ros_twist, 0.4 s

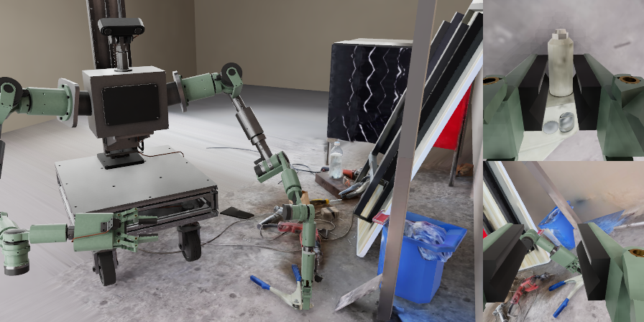R 674 -108 471, 25 97 -8, 76 -25 -60, 37. L 668 427 24, 22 -16 -96, 78 -56 27, 16. Base. Camera 1665 -377 1028, -83 45 -34, 48 88 0

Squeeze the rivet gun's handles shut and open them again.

right_twist: {linear: {x: 0.000, y: 0.000, z: 0.000}, angular: {x: 0.00, y: 0.00, z: 0.00}}
right_gripper: {position: 0.038}
left_twist: {linear: {x: 0.003, y: 0.001, z: 0.001}, angular: {x: 0.00, y: -0.01, z: -0.01}}
left_gripper: {position: 0.034}
cmd_vel: {linear: {x: 0.000, y: 0.000}, angular: {z: 0.000}}
